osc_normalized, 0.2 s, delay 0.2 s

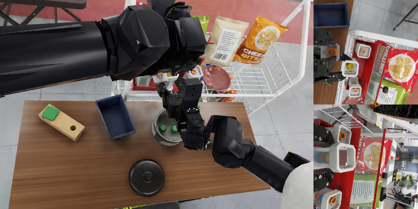R 552 -56 140, 93 0 -37, 5 -99 13, 40. L 494 16 261, 36 -15 -92, 14 -97 21, 20. Camera 157 204 747, 42 -29 -86, -15 -96 25

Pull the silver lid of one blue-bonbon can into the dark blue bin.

[0.101, -0.075, -0.036, 0.062, 0.022, -0.069, 0.47, -0.061, 0.092, -0.052, 0.012, -0.004, 0.027, 0.90]
